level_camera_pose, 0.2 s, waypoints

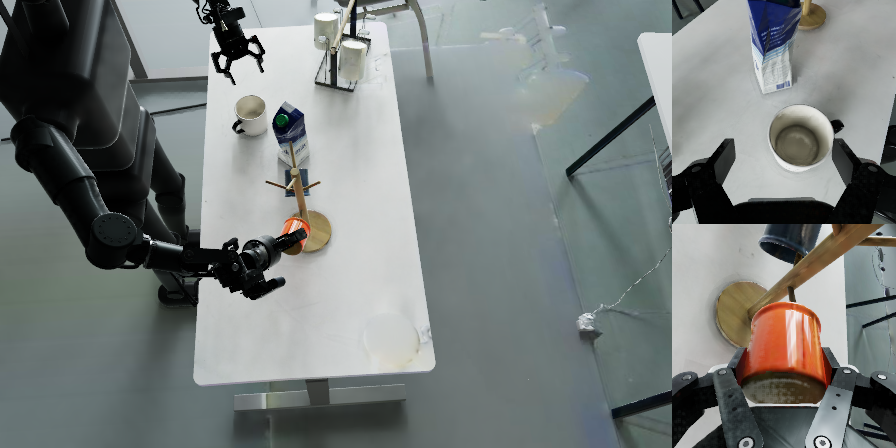R -109 1276 615, 42 68 60, 81 -58 11, 66. L -254 1287 1128, 36 71 -60, -86 0 -52, 88. Camera 1443, 0 89 46, 100 0 0
R473819404542568560581442511066 L437822532536571440414500448088

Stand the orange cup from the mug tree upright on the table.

R471815399545567559580441507026 L436822532536571440414499448089
